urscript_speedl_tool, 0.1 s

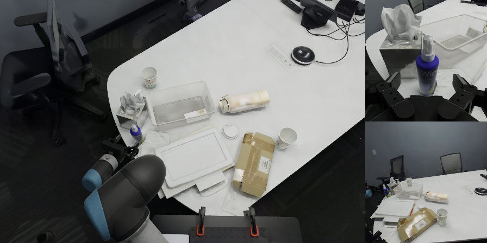R -244 1158 499, 32 49 81, 93 0 -37, 85. Camera 1310, 0 89 46, 100 0 0

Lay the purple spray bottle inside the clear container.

speedl(in_tool([-0.002, -0.002, -0.004, -0.04, 0.02, 0.01]), a=5)
rq_move(0)
